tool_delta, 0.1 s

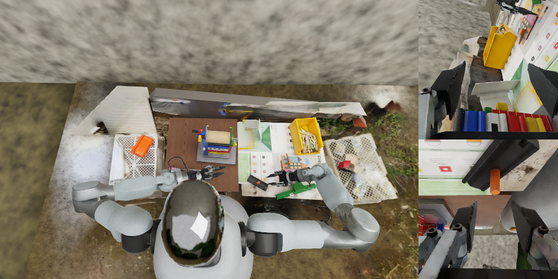R 338 1256 180, -74 67 -4, 1 -5 -100, 35. L 69 1114 212, 96 13 23, -7 96 -28, 63. Camera 1337, 0 94 33, 100 0 0

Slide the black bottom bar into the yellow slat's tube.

R505503497500501501501 L500500500500500500501
